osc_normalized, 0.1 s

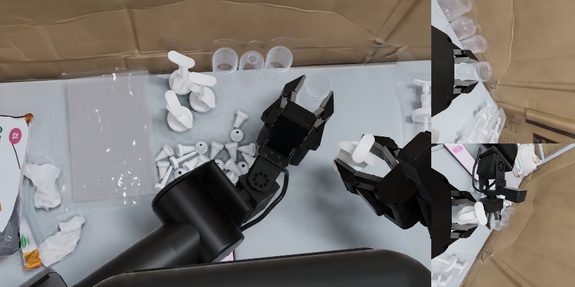R 269 -197 166, 60 45 -66, 60 -80 0, 45. L 389 -162 85, 76 -55 -34, -59 -81 0, 41. Camera 162 13 920, 18 -1 -98, -8 -100 0

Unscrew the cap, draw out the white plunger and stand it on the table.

[0.001, -0.023, -0.023, -0.006, 0.003, -0.033, 1.00, 0.003, -0.008, -0.028, -0.003, 0.001, -0.001, 1.00]
